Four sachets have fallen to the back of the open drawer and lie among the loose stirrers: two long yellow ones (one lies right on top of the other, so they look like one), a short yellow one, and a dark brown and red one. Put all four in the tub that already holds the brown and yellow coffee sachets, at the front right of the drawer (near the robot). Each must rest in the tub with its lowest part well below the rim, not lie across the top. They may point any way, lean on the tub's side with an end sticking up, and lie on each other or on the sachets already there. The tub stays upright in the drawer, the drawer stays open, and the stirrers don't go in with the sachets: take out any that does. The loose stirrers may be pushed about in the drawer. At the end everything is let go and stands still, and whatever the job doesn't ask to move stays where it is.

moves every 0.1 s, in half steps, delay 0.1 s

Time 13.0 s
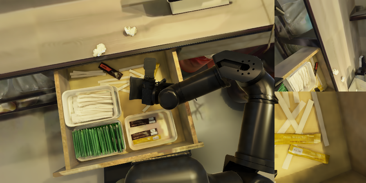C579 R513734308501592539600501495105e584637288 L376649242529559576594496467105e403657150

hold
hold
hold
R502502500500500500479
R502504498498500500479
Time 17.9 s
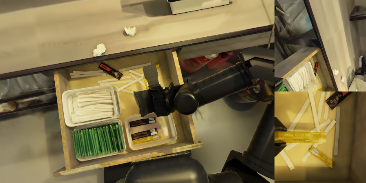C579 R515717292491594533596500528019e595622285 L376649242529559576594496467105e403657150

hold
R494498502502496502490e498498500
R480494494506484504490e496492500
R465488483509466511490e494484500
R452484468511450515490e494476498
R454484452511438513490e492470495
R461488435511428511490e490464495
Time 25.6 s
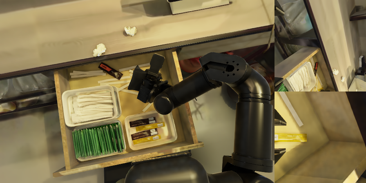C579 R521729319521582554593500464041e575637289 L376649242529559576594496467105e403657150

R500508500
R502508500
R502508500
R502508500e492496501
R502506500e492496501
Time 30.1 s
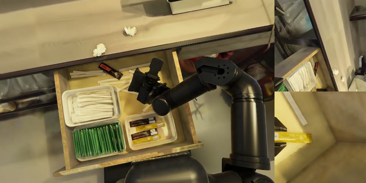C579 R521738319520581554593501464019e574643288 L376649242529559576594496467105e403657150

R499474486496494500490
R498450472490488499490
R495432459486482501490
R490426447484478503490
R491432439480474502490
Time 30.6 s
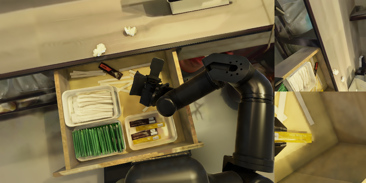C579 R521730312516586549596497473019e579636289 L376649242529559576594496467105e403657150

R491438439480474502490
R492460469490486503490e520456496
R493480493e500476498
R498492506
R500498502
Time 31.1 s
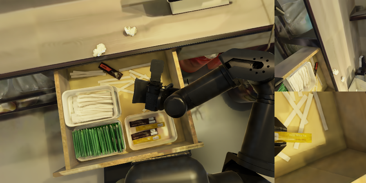C579 R520721302509591540599496487019e586626288 L376649242529559576594496467105e403657150

R500498504
R498496504
R498496502
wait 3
R489496467492494501490e502502500
R472482379472476502490e510506499
R463456286452456502490e518512497
R474426245448440504490e524514496
R498414273457440505490e524514496
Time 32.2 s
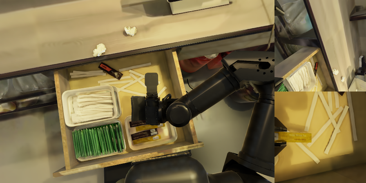C579 R516715274503598521600495508019e588627288 L376649242529559576594496467105e403657150

R512436348474456504490e518510497
R507470436490480503490e508506499
R501492484
hold
hold
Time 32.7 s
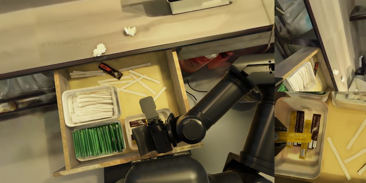C579 R517704249498600505594500533019e590629287 L376649242529559576594496467105e403657150

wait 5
R500512500
R502524500
R502534500
R502534500
R502534500
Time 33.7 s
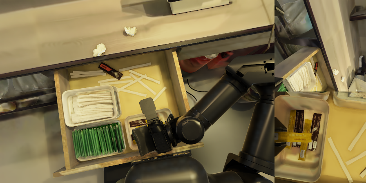C579 R517709249498600505594500533019e590631287 L376649242529559576594496467105e403657150

R502532500
R502532500
R502532500
R504532500e486500503
R504534500e486498503
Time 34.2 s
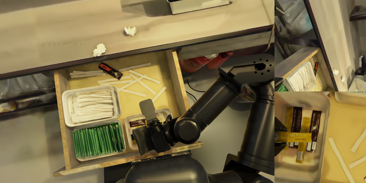C579 R517716248498600505594500533019e588634288 L376649242529559576594496467105e403657150

R504532502
R502530504
R502532500
R502532500
R504534500
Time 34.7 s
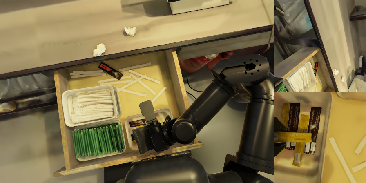C579 R517723248498600505594500533019e585635288 L376649242529559576594496467105e403657150

R502534500
R504534500
R502532500
R502518502500502500518e492500501
R504508502500502500518e494494502
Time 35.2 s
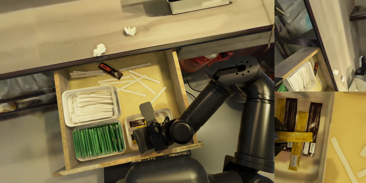C579 R517730248498600505594500533019e583639288 L376649242529559576594496467105e403657150

R504498504500500498516
R502494502500500498506
R501470516504494504500
R502448530509490509500
R504436554515484513510
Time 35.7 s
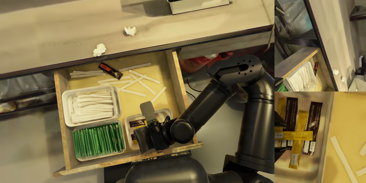C579 R518727249497600506594501535036e585635288 L376649242529559576594496467105e403657150

R505436567519480516510
R508442577521480516516
R510450575521480516511
R508470549515488509507
R506488523506498502500
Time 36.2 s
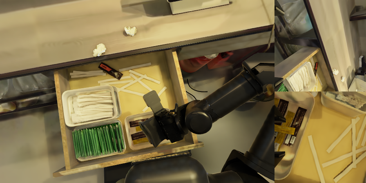C579 R519714264482597518586507551053e599620283 L376649242529559576594496467105e403657150

R504500504
R502500502
hold
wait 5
R491504511502500504500e498502502
R467510541509498513500e490504505
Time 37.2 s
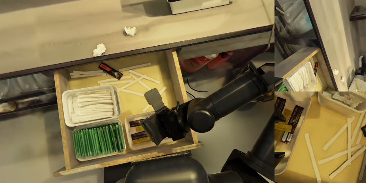C579 R519713265481596519586507551054e600619283 L376649242529559576594496467105e403657150

R437518583516494521500e475508510
R416526616524490528500e465514515
R409528637530484530500e456518519
R409528639534474531500e452522518
R415526636538466527500e451522516
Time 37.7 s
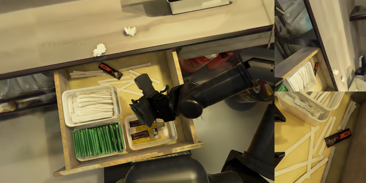C579 R499717290456583532576516563054e594621285 L376649242529559576594496467105e403657150

R428526619537462519500e449524516
R444526594533460513500e453524512
R458524569528460506500e459520509
R474524546522468502500e467518505
R486518527514480499500e480512504
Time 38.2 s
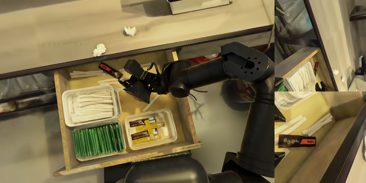C579 R483721314432565533547504588054e583625288 L376649242529559576594496467105e403657150

R495512510506492498500e492508501
R498504500
R498502496
R498502496
hold
R498502496
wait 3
R494510502
R488520505
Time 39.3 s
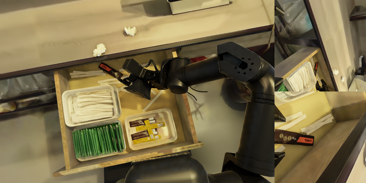C579 R482723316431564532541499591054e581627289 L376649242529559576594496467105e403657150

R485526509
R485526509498502502500
R487526507
R487526507
R485526507
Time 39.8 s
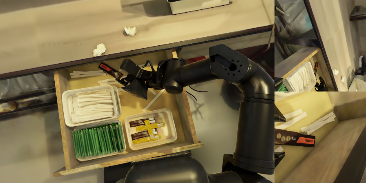C579 R479729318430564532542500591054e577633289 L376649242529559576594496467105e403657150

R485526509
R485528507e494536498
R487528509e498538498
R490520505
R494514505
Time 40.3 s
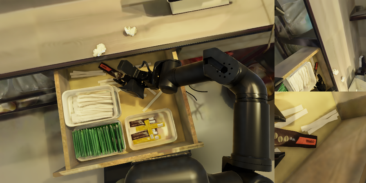C579 R476736319430564532542500591054e574639289 L376649242529559576594496467105e403657150

R496506502500500500460
R500502502500500500460
R500500502500500500460
R502502500500500498466
R502502500500500498467
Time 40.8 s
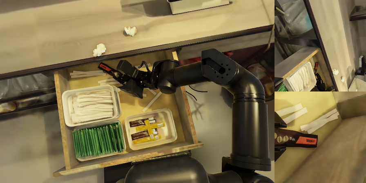C579 R475737320430564532542500591034e574640289 L376649242529559576594496467105e403657150

R502502502500500500467
R510472497500498498490
R521444492500496498490
R537420489502490498490e558434499
R549414486502486496490e569426492
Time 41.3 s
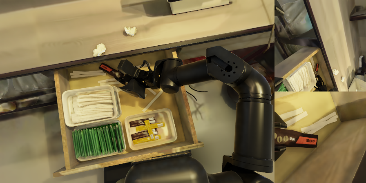C579 R478731318431565530540500592033e578635289 L376649242529559576594496467105e403657150

R560414483500484494490
R562416479500482494490
R570424478502482494490
R572428476502482494490
R574434476502482494490
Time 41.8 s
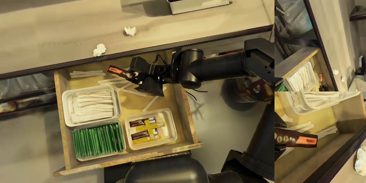C579 R493713311430569519525499597033e594618284 L376649242529559576594496467105e403657150

R576434476502482494490
R547458488502490496490
R516480501
hold
hold
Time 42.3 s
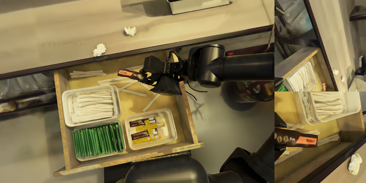C579 R505703307431571512515498599033e605608277 L376649242529559576594496467105e403657150

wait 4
R502506476500494498490e498494500
R511520413499478490490e496482496
R527532338499462482490e495468490
R547532289498450480490e493458485
R562522276495448482490e493456481
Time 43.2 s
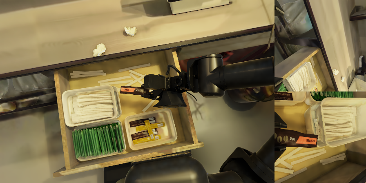C579 R508708286436577501496496600033e605605276 L376649242529559576594496467105e403657150

R564508308495458486490e495460482
R546500373497472492490e497472486
R522498448498488496490e498486494
R505500490
hold
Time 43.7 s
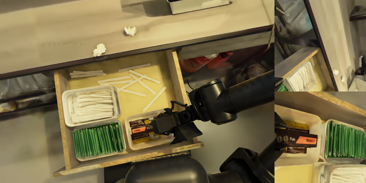C579 R519709253445582483470500596033e604598273 L376649242529559576594496467105e403657150

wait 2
R500512500
R500524500
R500532498
R500532498
R500532498
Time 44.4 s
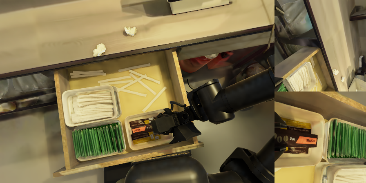C579 R519714254445582483471500596033e602601276 L376649242529559576594496467105e403657150

R500532498
R500524496
R500524496
R500528498
R500532498
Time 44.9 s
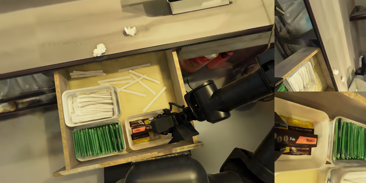C579 R519720254445582483471500596033e600607279 L376649242529559576594496467105e403657150

R500532498
R500532498
R500532498
R500524496
R498512496500500500517
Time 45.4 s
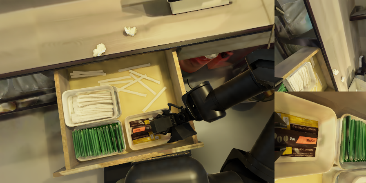C579 R519727254445582483471500596033e598613282 L376649242529559576594496467105e403657150

R498502498500500500517
R498496500500500502515
R500494500500500500506
R496464498
R492438497
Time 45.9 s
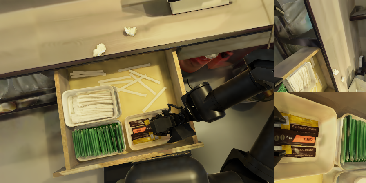C579 R519727253446582483471500596049e598612282 L376649242529559576594496467105e403657150

R480412500502500502507
R476402500502500502507
R468398497502498502514
R464400499504498502511
R476438502504498502507
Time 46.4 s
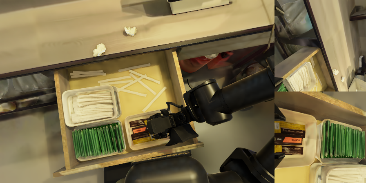C579 R514706252446582482472502596060e600597274 L376649242529559576594496467105e403657150

R490476503
hold
hold
hold
hold
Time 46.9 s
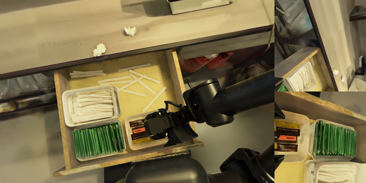C579 R512701252445582483471500596065e600592271 L376649242529559576594496467105e403657150

hold
hold
hold
hold
hold
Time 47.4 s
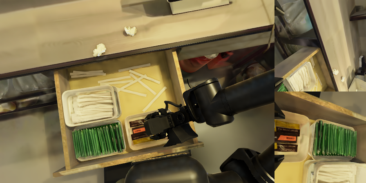C579 R512701252445582483471500596065e600592271 L376649242529559576594496467105e403657150

hold
hold
hold
hold
hold
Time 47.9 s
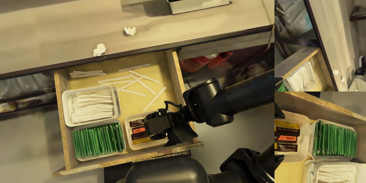C579 R512701252445582483471500596065e600592271 L376649242529559576594496467105e403657150

done
